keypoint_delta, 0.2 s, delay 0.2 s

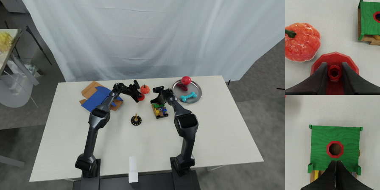R 156 964 584, -7 95 29, 97 0 25, 0. L 7 979 656, 65 73 24, 35 0 -94, 18. Camera 1054, 2 83 56, 100 -3 0

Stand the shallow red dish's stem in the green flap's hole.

R500500500500500500500500500 L500498500499498504502498495
